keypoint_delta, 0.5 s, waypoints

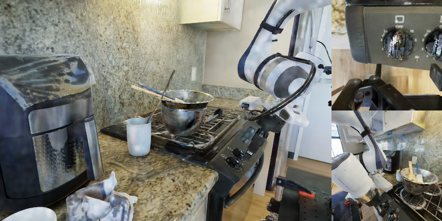R 288 315 630, -33 93 18, 56 4 83, 72. Camera 355, 0 25 97, 100 -2 0

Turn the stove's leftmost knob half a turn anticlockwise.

R487502508492497492494501502
